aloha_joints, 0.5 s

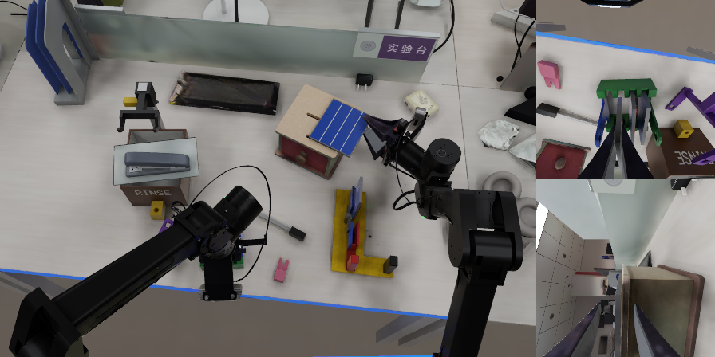R joints -5 130 68 63 -49 91, 550 -219 112, 72 70 -1, -2 1 -100, 40. L joints -41 98 76 -60 -8 135, 272 91 94, 18 0 -98, -4 100 -1, 6. Camera 1 0 953, 44 0 -90, -1 -100 -1
[-0.723, 1.711, 1.328, -1.039, -0.139, 2.358, 0.06, -0.083, 2.268, 1.184, 1.106, -0.859, 1.583, 0.45]

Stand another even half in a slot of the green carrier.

[-0.727, 1.700, 1.287, -0.996, -0.162, 2.350, 0.00, -0.083, 2.268, 1.184, 1.106, -0.859, 1.583, 0.46]
